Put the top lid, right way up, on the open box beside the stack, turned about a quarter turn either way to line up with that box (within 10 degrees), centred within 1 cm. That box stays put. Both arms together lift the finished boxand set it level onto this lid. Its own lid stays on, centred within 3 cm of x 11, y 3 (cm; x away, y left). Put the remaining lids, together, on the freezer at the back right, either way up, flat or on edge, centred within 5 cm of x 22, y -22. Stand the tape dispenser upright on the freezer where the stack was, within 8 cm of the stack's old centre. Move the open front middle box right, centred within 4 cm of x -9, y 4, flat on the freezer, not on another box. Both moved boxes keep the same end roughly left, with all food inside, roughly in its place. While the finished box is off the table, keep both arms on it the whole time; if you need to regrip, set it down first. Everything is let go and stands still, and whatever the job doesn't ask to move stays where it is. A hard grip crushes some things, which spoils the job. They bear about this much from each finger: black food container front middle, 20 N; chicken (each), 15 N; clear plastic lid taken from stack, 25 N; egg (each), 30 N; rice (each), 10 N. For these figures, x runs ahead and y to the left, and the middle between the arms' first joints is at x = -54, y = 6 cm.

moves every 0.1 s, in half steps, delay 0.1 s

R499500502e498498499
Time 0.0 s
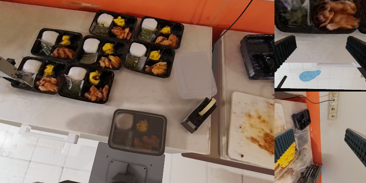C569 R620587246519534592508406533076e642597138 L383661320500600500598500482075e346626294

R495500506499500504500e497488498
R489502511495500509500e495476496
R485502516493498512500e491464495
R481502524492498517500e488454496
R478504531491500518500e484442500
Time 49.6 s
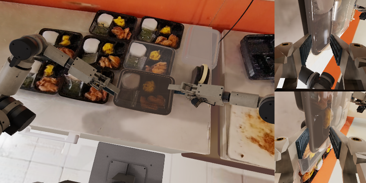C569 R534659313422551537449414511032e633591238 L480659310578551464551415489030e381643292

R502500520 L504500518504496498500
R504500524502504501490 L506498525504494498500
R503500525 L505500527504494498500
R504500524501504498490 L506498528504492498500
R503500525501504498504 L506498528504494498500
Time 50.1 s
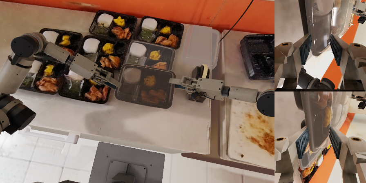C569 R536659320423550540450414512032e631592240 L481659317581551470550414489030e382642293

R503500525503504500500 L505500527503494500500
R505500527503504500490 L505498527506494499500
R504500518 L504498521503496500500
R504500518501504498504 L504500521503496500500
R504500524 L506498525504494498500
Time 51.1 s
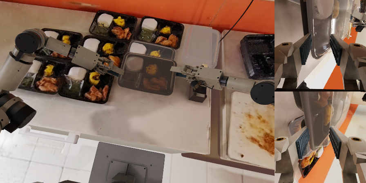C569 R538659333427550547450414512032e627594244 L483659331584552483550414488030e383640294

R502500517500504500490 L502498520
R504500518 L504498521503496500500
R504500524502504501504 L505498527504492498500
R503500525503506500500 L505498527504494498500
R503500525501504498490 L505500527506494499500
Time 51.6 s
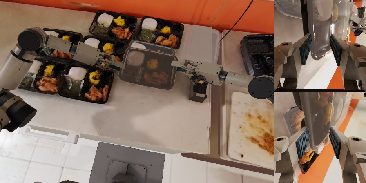C569 R539659339429549551450414513032e625596246 L484659338585551489550414488030e384639294

R505500527501504498490 L503498528506494499500
R503500525502504501504 L505500527503494500500
R503500525502504501500 L506498528504494498500
R502500520500504500490 L504498518
R502500520500502500490 L502498520503496500500
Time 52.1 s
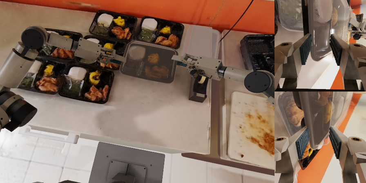C569 R541659346431549554450414513032e622597248 L485659345586551496550414488030e385637295

R504500524502504501504 L505498527506494499500
R503500525503504500500 L505500527506494499500
R503500525501504498490 L505500527506494499500
R503500525500504500490 L505498527504494498500
R503500525502504501504 L505498527504494498500
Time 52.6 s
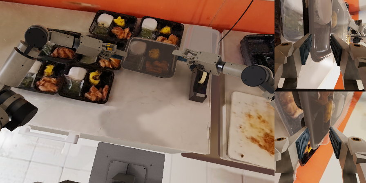C569 R542659353433548557450415514032e618599251 L486659352587550503550414488030e386636295

R503500525503504500500 L505498527506494499500
R504500518500504500490 L504498521
R502502514 L505502517503498500500
R502506517502504501504 L504504518504496498500
R502508517 L504506518
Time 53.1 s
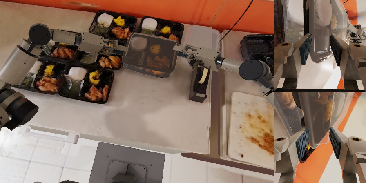C569 R543659358435547560450414514032e615601253 L487659358587549509550414487030e388634295

R502510517500502500490 L504508518503496500500
R500508510 L503506510
R499510502500500500504 L500510500
R495504503500500500524 L506504499500500500525
R489498507500500500523 L513500500500502500525
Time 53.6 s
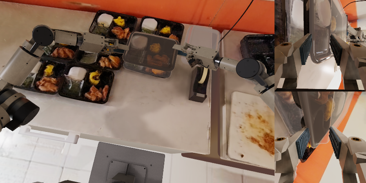C569 R543661361436547561450414514038e613603253 L488661360587549511550414487037e389634295

R499498502500500500517 L500498503500502500517
R514500495 L486498505
R519500495 L482500506
R518500496 L483500505
R518468496 L482468504
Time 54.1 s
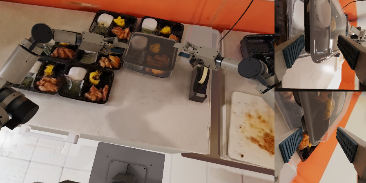C569 R545661360436547561450414514054e615601252 L486661361587549510550414486054e387632296

R519436495 L481436505
R510432485 L471424498
R501438473 L463422486
R498442463 L452426480
R498444458 L442430477
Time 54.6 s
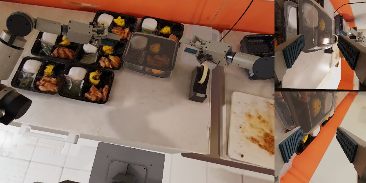C569 R547645354436547561451414514054e620590248 L477642358587549510550414486054e380629298

R499446453500500500473 L437432473
R497448452500500500473 L434436474
R499470472500500500482 L463464486
R502492494 L493490499
hold
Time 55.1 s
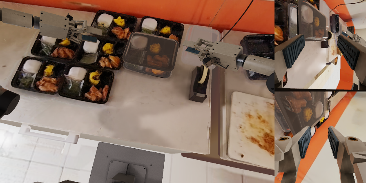C569 R546635346436547561451414514028e624579242 L465630354587549511550414486054e372628299

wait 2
R494504498500498497500e496500502
R475512493498494496500e490506510
R453524486497490495500e482514519
R430534479495484493500e473522527
R415542472493480489500e466532534
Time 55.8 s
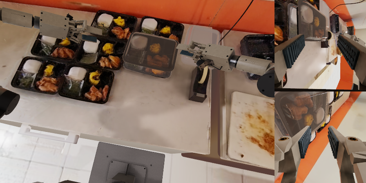C569 R537640343433551554446417512028e620582245 L465630354587549511550414486054e372628299

R405548466491478488500e458538538
R397550463493478489500e451544540
R394550460494480488500e445550538
R394550460493482487500e439556536
R397544463494484488500e433560534
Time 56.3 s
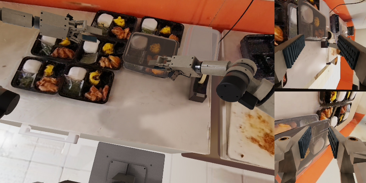C569 R510653333432563537434425505028e607594255 L465630354587549511550414486054e372628299

R403538465495488491500e433562527
R411530471496494492500e431560520
R417524476496498492500e430560514
R426518478495502496500e430558509
R437512483496506499500e436554503
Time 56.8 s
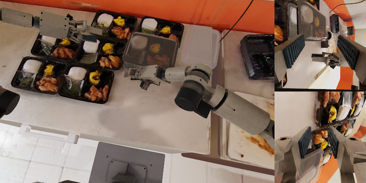C569 R487661326436570532427431505028e588610260 L465630354587549511550414486054e372628299

R447510489495508496500e437546499
R458506492494510498500e442538496
R466502491494510501500e454534494
R477502494496508499500e462528493
R482502496497508500500e472518493
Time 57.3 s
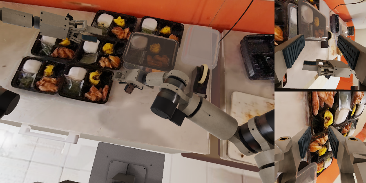C569 R478663324440573534427433513028e575620260 L465630354587549511550414486054e372628299

R490500497e485510496
Re494504498
hold
hold
hold
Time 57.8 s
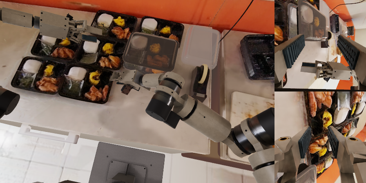C569 R476663324441572535427433516028e572622259 L465630354587549511550414486054e372628299

hold
R496512502
R493524505
R493528505
R493526502
R493526502
R493526505
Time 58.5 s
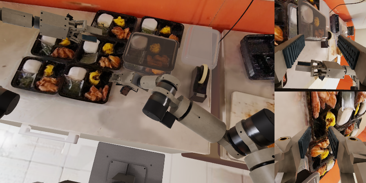C569 R475670325441572535427433515028e570624258 L465630354587549511550414486054e372628299

R495524503
R496518502
R496516502
R493516502
R493516502
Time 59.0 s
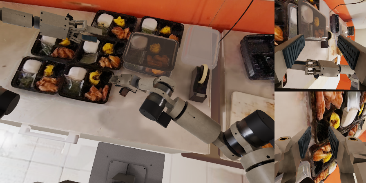C569 R473675326441572535427433516028e568626257 L465630354587549511550414486054e372628299

R496516502
R496514502
R496512502e496494502
R496510502e496492502
R499508502
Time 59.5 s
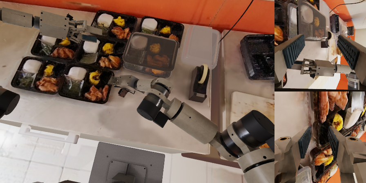C569 R472678327441572535427433516028e567627257 L465630354587549511550414486054e372628299

R496508502
R496508502
R496506502
R496504502
R496504502
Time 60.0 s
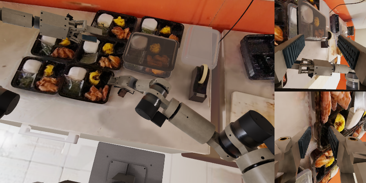C569 R471680327441572535427433516028e565627256 L465630354587549511550414486054e372628299

R496504502
hold
R499502502
R499504502
R497504500
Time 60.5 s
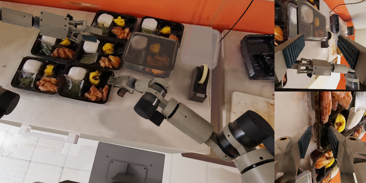C569 R470681328441572535427433516028e564626256 L465630354587549511550414486054e372628299

R497504500
R496504502
R496502502
R497502500
R497504500
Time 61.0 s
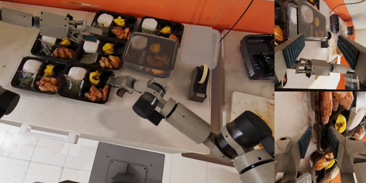C569 R470682328441572535427433516028e563626256 L465630354587549511550414486054e372628299

R496504502
R499502502500498500495
R500500500500498500495
R500500500500500500491
R500500500500500500491
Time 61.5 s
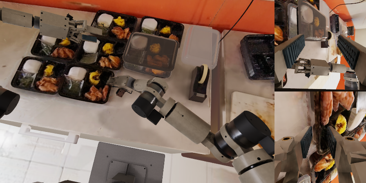C569 R469682328440572535427433515022e562626256 L465630354587549511550414486054e372628299

R500500500498500499491
R500500500500500500491
R500498500500500500493
R502502501498502499495
hold
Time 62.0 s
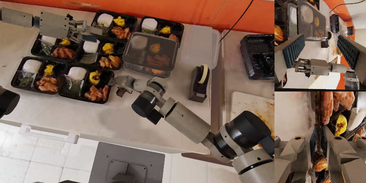C569 R469682328441573535427434515009e562626256 L465630354587549511550414486054e372628299

hold
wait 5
R500496500
R500494500
R511496493
R521498489
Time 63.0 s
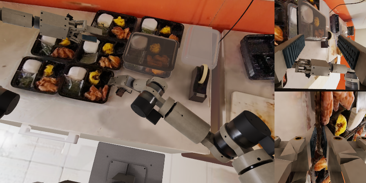C569 R470681327441573535427433516009e563626256 L465630354587549511550414486054e372628299

R527502488
R525502487
R525502487
R516500492
R517500495
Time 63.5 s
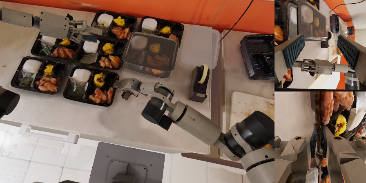C569 R476681324441573535427433516009e572629257 L465630354587549511550414486054e372628299

R523500493
R528502494
R529502492
R527502491
R528502494
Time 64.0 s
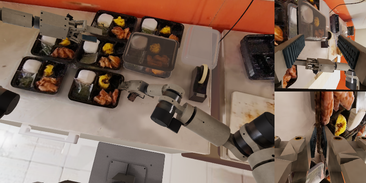C569 R483681322441573535427433516009e580631257 L465630354587549511550414486054e372628299

R528500494
R519500495
R519502495
R525502494
R529502495
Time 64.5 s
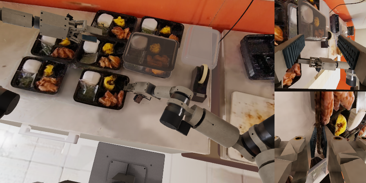C569 R489681321441573535427433516009e587632256 L465630354587549511550414486054e372628299

R528500494
R528500494
R528502494
R528502494
R521500496
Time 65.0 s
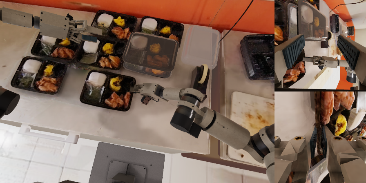C569 R496681319441573535427433516009e594633255 L465630354587549511550414486054e372628299

R521500496
R527500495
R528502497
R527502495
R528500494
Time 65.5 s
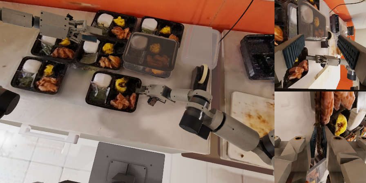C569 R503681318441573535427433516009e600633253 L465630354587549511550414486054e372628299

R529500495
R528500497
R520500498
R520500498
R525500494
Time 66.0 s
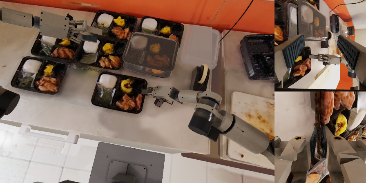C569 R509681317441573535427433516009e606632251 L465630354587549511550414486054e372628299

R529500495
R528500497
R528500497
R528502497
R528502497
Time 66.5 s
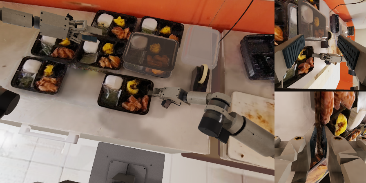C569 R517681315441573535427433516009e613632248 L465630354587549511550414486054e372628299

R521500496
R521500496
R524500496
R528500497
R528500497
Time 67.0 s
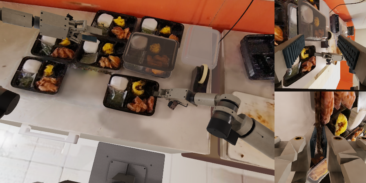C569 R523681314441573535427433516009e618631246 L465630354587549511550414486054e372628299

R527500495
R528500497
R528500497
R520500498502502501500
R508502499502502501517
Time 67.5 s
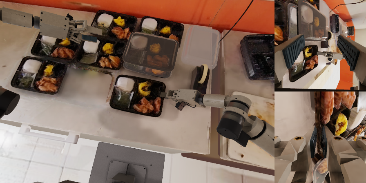C569 R530681313441573535428433516009e623630243 L465630354587549511550414486054e372628299

R503506500500500500517
R500504500500498500512
hold
R505492497
R513482493
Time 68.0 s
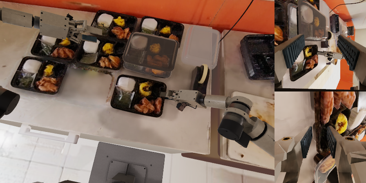C569 R530681313441572535428433516025e624630242 L465630354587549511550414486054e372628299

R516480492
R515480494
R513472493
R512466494
R515440494
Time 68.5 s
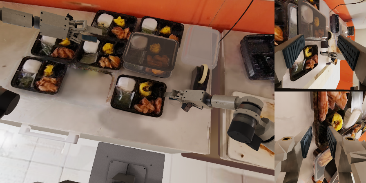C569 R534674310441572535428433516025e628624241 L465630354587549511550414486054e372628299

R517418491
R518412494
R519412492e517434498
R511450499e510458497
R504488501
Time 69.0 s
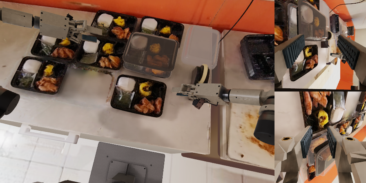C569 R538655308441572535428433516025e632613240 L465630354587549511550414486054e372628299

hold
hold
hold
hold
hold
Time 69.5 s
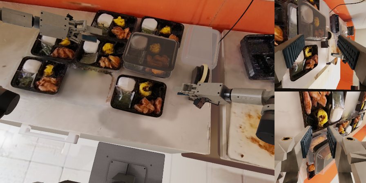C569 R538655308441572535428433516025e632612240 L465630354587549511550414486054e372628299

hold
hold
hold
hold
hold
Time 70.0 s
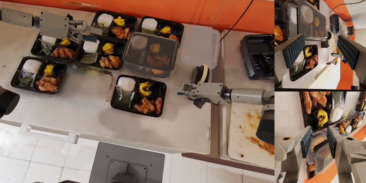C569 R538655308441572535428433516025e632612240 L465630354587549511550414486054e372628299

hold
hold
hold
hold
hold
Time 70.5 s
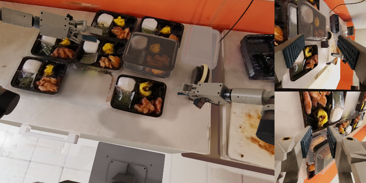C569 R538655308441572535428433516025e632612240 L465630354587549511550414486054e372628299

done
